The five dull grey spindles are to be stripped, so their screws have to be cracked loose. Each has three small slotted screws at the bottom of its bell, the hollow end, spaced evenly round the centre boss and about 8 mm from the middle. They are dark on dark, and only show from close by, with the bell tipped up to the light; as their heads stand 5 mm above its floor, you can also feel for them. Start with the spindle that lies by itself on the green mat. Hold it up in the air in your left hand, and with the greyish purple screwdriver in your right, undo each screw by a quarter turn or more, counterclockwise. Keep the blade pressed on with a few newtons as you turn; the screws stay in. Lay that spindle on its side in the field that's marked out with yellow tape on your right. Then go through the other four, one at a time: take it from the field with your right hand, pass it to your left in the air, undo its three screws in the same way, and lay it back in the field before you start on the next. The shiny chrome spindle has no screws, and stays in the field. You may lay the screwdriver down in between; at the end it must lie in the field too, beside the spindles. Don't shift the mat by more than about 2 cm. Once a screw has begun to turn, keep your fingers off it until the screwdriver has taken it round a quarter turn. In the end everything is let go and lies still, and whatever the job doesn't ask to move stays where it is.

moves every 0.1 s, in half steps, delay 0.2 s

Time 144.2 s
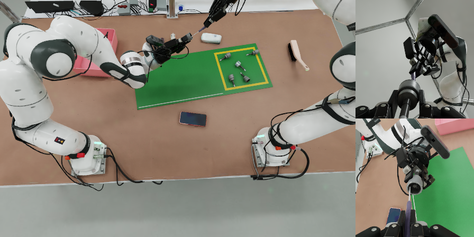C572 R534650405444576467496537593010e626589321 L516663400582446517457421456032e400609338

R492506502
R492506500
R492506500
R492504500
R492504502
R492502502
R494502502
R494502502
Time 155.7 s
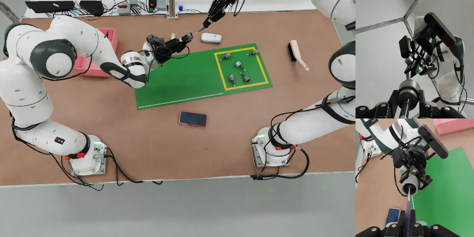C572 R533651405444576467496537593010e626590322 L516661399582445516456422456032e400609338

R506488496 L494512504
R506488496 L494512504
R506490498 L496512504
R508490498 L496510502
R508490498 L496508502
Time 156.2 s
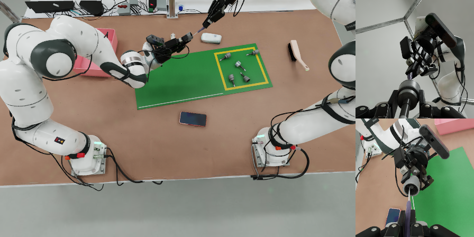C572 R532651405444576467496537593010e625590322 L516661400582445516456422456032e400609338

R508490498 L498508502
R508488498 L498506500
R510488496
R510486496
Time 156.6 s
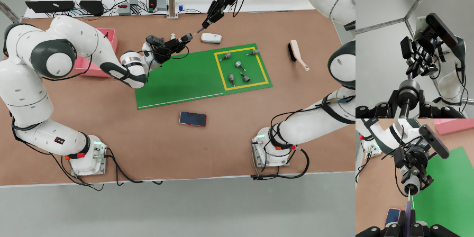C572 R532652405444576467496537593010e625590322 L516662400582446516457421456032e400609338

R510486496
R510486496
R510488496
R508490496
R504498498 L502494500
R502504500 L502490500
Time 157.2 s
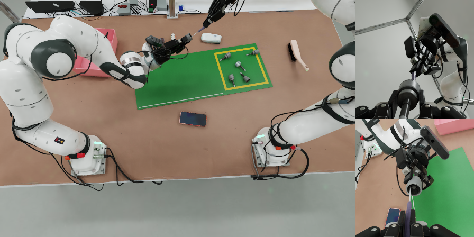C572 R533650405444576467496537593010e626589321 L515664400583447517458421456032e400609338

R500510502 L502490500
R500510502 L502490500
R498510502 L502490500
R498508502 L502490500
R498508502 L502490500
R498506502 L502492500
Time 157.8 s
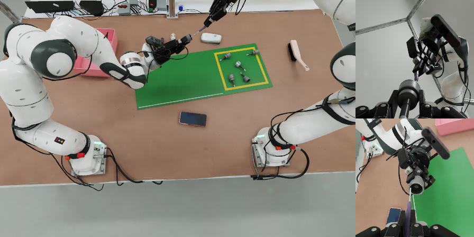C572 R534649404444576467496537593010e626589321 L515664400583447517458421456032e400609338

R498504502 L502494498
hold
hold
hold
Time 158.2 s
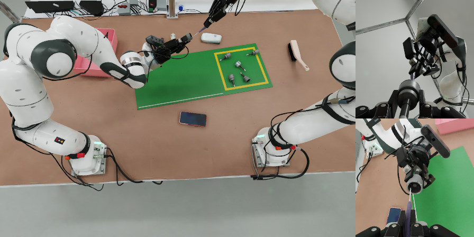C572 R534650405444576467496538593010e626589321 L516663400582446517457421456032e400609338

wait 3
R500496502
R502496502
R508492502
R512488502
R516484503
R520480501
R522480499
R522480497
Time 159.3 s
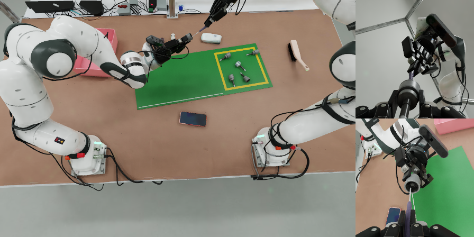C572 R535650406443576467497537593010e626589321 L516663400582446516457421456032e400609338

R518484495
R514488493
R510490492
R508492492
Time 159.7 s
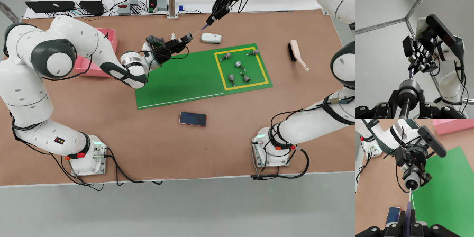C572 R536648406443576468497537593010e627589321 L516663400582446516457421456032e400609338

R508492492
R508492492
R508492494
R506494496
R504496498
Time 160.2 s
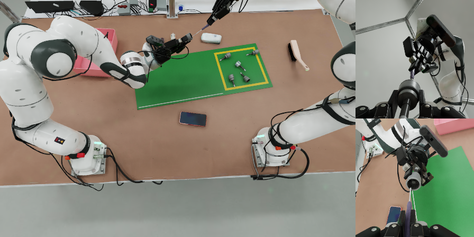C572 R537648406443575467496537593010e627589321 L516663400582446516457421456032e400609338

hold
hold
R498504500
R498504500
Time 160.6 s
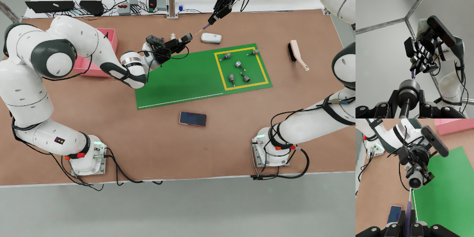C572 R538647405443575467496537593010e627589320 L516662400582446516457421456032e400609338

R498504500
R498504502
R500504502
hold
hold
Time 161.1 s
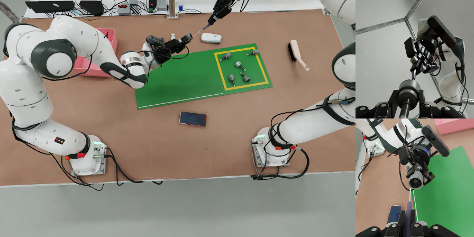C572 R538647405444576467495537593010e627589320 L516662400582446516457421456032e400609338

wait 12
R494500508
R491502514500502502490
R487502513500500504490
R484498509
R482498505498500506490
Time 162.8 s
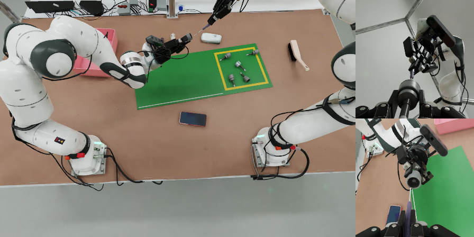C572 R538648406444576467496537593010e627589321 L516663400582446517457421456032e400609338

R480498503498500508490
R480498501498500508490
R478498499498500508490
R478496493498500508490
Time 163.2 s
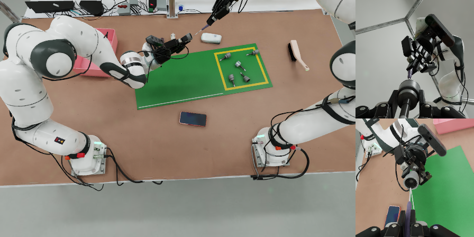C572 R537649407444576467496537593010e626589321 L516663400582446517457421456032e400609338

R480494489498500508490
R483492487498500508490
R485492485498500508490
R487492485498502508490
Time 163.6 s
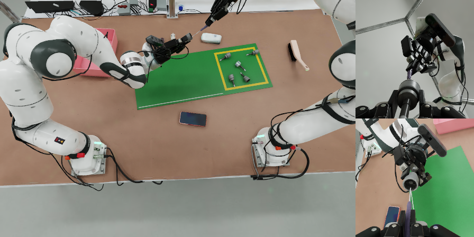C572 R535650406444576467496537593010e626590322 L516663400582446517457421456032e400609338

R489494488498502508490
R489494488498502508490
R491494488498502508490
R491494488498502508490
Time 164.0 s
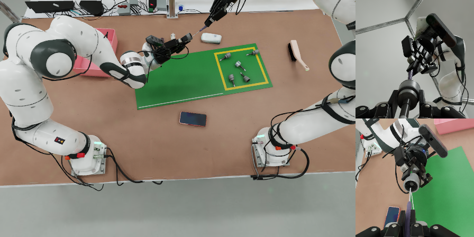C572 R535650406444576467495537593010e626590322 L516663400582446517457421456032e400609338

R491494488498502508490
R491494488498502508490
R491492488498502508490
R491492488498502508490
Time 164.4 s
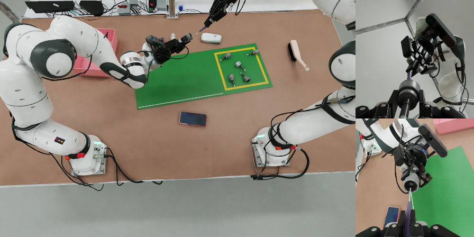C572 R534651406444576467496537593010e626590322 L516663400582446517457421456032e400609338

R491490488498502508490
R493490488498502508490
R496492490498500506490
R500492490
R500492492
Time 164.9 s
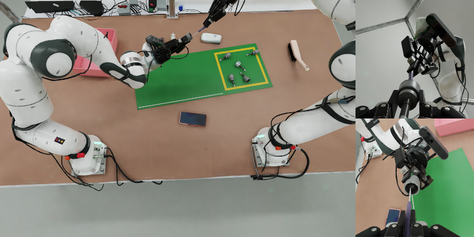C572 R533651405442575467496537593010e626590321 L515663400582446517457421456032e400609338

R502496494
R504498498
R504500500
R504500502
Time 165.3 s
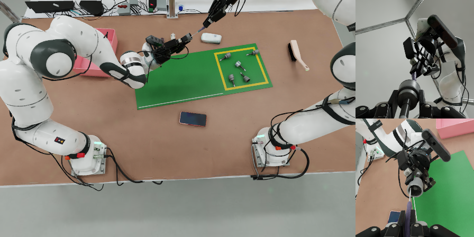C572 R533650404441574467495537593010e626589321 L515663400582446517457421456032e400609338

hold
hold
hold
hold
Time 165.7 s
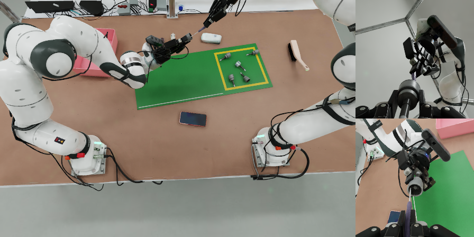C572 R533650404441574467495537593010e626589320 L515663400582446517457421456032e400608338

hold
R498502500
R498502502
R496504504
R496504504
R496506504
R496506504
R496508504
R496508504
R494510504
R494510504
R494508506
R494508506
R494508506
R494508506
R496508506
R496506506
R496502506
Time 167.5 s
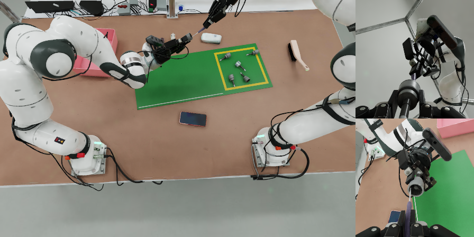C572 R533650404441574466495538592010e626589321 L516663400582446517457421456032e400608338

R496500506
R496500506
R496500504
R498500504
R498500504
R498500504
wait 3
